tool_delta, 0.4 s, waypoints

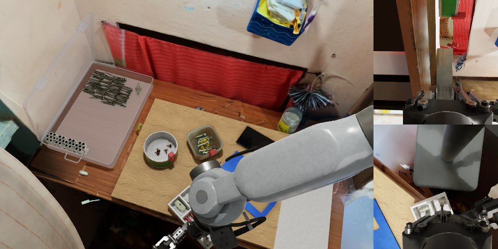R 47 821 159, 0 100 0, -92 0 -38, 3. L 4 848 184, 71 0 70, 0 -100 0, 30. Camera 896, 0 86 51, 100 0 0

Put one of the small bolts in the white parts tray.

R501499513500501500497 L500500500500500500470
